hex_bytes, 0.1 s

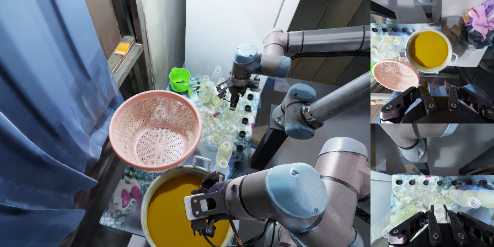R 215 841 650, 1 100 2, -28 3 -96, 28. L 19 593 146, -49 86 14, -27 0 -96, 52. Camera 1036, 0 84 55, 100 0 0

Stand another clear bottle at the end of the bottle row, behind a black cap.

7FB80082D7F77FF80AFFD800800800800800800686
